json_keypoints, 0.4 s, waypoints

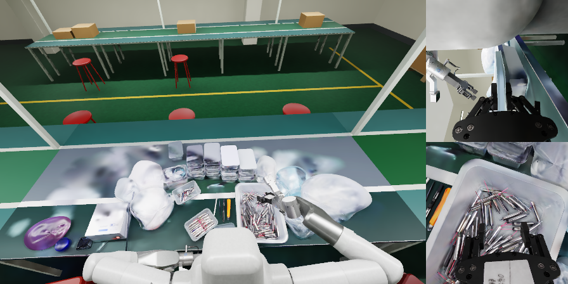R 420 -233 190, 62 23 -75, 35 -94 0, 50. L 148 30 101, 5 -100 -5, -2 5 -100, 10. Camera -68 36 1161, 69 1 -72, -2 -100 -3
{"right": {"points": [346.0, -261.1, 279.9, 408.0, -200.2, 190.1, 432.6, -265.8, 189.9]}, "left": {"points": [141.4, 150.0, 107.7, 147.3, 31.2, 86.0, 147.9, 29.6, 116.3]}}

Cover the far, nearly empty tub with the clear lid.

{"right": {"points": [345.8, -261.0, 279.7, 408.1, -200.4, 190.0, 432.4, -265.5, 189.8]}, "left": {"points": [157.8, 157.0, 178.5, 165.2, 37.9, 163.0, 165.3, 37.0, 182.9]}}
